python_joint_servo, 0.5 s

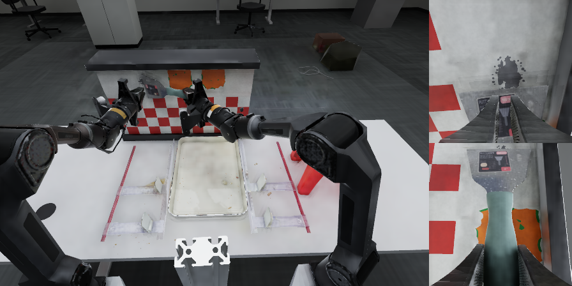R joints 35 115 -75 -5 -33 -87, 475 53 277, 84 54 0, -1 2 100, 27. L joints -3 101 -54 18 -45 -106, 508 212 274, 96 -27 0, -1 -5 100, 9. Camera -121 -4 637, 72 -4 -70, -5 -100 -1
right.servo_j([0.613, 2.010, -1.316, -0.084, -0.579, -1.521])
right.gripper.move(0.027)
left.servo_j([-0.050, 1.755, -0.943, 0.319, -0.794, -1.853])
left.gripper.move(0.009)

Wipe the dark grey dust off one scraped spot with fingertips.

right.servo_j([0.434, 1.861, -1.077, -0.353, -0.704, -1.324])
right.gripper.move(0.000)
left.servo_j([-0.111, 1.730, -0.922, 0.290, -0.817, -1.746])
